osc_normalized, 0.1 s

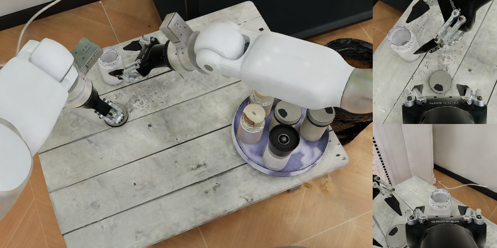R 751 59 387, 59 57 -57, 70 -71 0, 73. L 653 118 353, 17 -29 -94, -87 -49 -1, 73. Camera 123 156 1265, 42 -18 -89, -39 -92 0

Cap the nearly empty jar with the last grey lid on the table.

[0.005, 0.010, -0.019, 0.000, 0.000, 0.000, -0.47, 0.001, -0.002, -0.016, 0.000, 0.000, 0.000, -0.46]
